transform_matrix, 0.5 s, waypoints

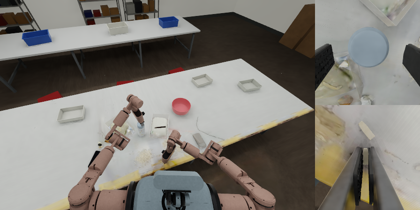R 353 -26 13, 0 0 -100, 83 -56 0, 5. L 596 224 222, 8 -11 -99, -82 -57 0, 82. Camera -49 70 1206, 65 1 -76, 3 -100 2
right matrix: 0.560 0.828 0.002 0.353 0.828 -0.560 -0.001 -0.026 0.000 0.003 -1.000 0.013; gripper: 0.005
left matrix: 0.564 -0.822 0.080 0.596 -0.814 -0.570 -0.110 0.224 0.136 -0.003 -0.991 0.222; gripper: 0.082

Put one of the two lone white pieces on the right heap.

right matrix: 0.561 0.828 0.003 0.352 0.828 -0.561 0.001 -0.028 0.003 0.002 -1.000 0.034; gripper: 0.002
